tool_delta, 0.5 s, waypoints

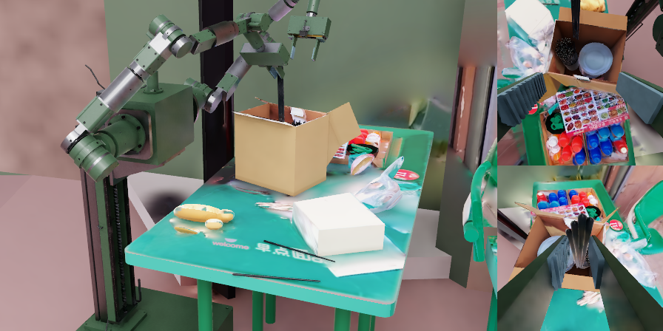R 104 412 2069, 43 70 56, 83 -8 -54, 22. L 207 382 2262, -20 90 -39, -87 1 49, 86. Camera 847, 0 34 94, 100 0 0

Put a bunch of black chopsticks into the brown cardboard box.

R420492603500491501478 L500500500500500500501
